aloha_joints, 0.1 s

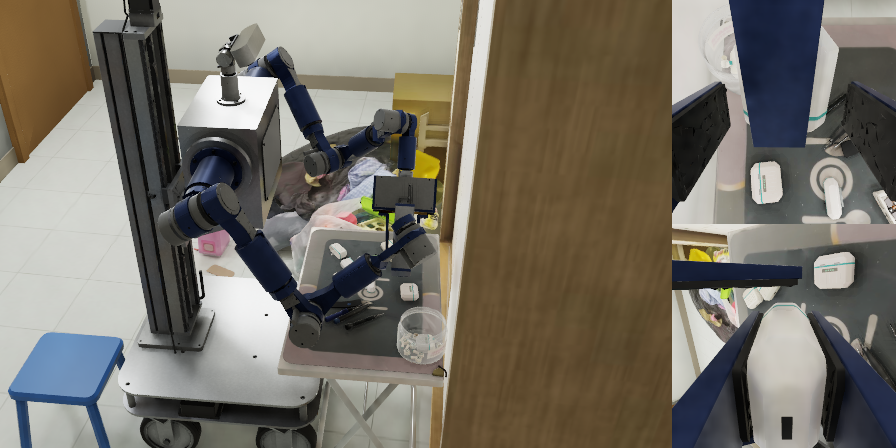R joints -57 83 84 -98 58 113 35, 422 -95 200, 1 68 -73, 0 -73 -68, 20. L joints -126 -126 124 -83 -21 104 33, 418 -90 210, 0 -57 -82, -100 1 0, 62. Camera 409 -1560 1279, -8 82 -56, 99 10 0
[-2.200, -2.191, 2.168, -1.451, -0.360, 1.821, 0.583, 0.73, -0.987, 1.454, 1.464, -1.709, 1.020, 1.966, 0.611, 0.24]

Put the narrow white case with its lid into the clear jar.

[-2.215, -2.189, 2.154, -1.473, -0.370, 1.853, 0.579, 0.74, -0.987, 1.454, 1.464, -1.709, 1.020, 1.966, 0.611, 0.00]
